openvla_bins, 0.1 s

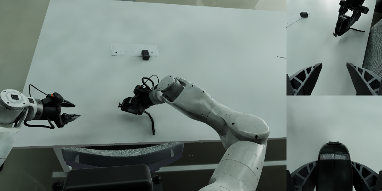R -56 48 973, -70 27 65, 25 -76 59, 42. L -284 65 844, 56 11 82, 50 75 -44, 49. Camera 913, 12 -57 -81

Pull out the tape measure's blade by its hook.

128 128 125 127 125 125 0 132 126 130 128 130 130 155
